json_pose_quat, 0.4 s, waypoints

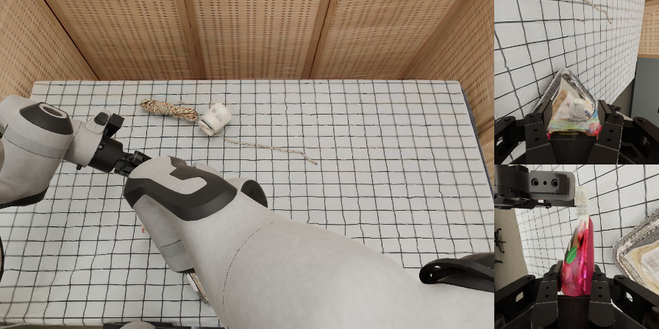R 306 217 151, 7 67 -74, -8 -73 -68, 27. L 397 229 146, -13 -77 -62, -5 -62 78, 54. Camera 152 0 874, 37 3 -93, 7 -100 0
{"right": {"position": [0.306, 0.217, 0.151], "rotation": [0.362, -0.931, 0.049, -0.016], "gripper": 0.027}, "left": {"position": [0.397, 0.229, 0.146], "rotation": [0.434, 0.898, -0.050, -0.049], "gripper": 0.054}}

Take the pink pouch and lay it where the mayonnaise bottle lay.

{"right": {"position": [0.313, 0.197, 0.151], "rotation": [0.358, -0.932, 0.053, -0.015], "gripper": 0.000}, "left": {"position": [0.403, 0.261, 0.174], "rotation": [0.438, 0.896, -0.050, -0.049]}}
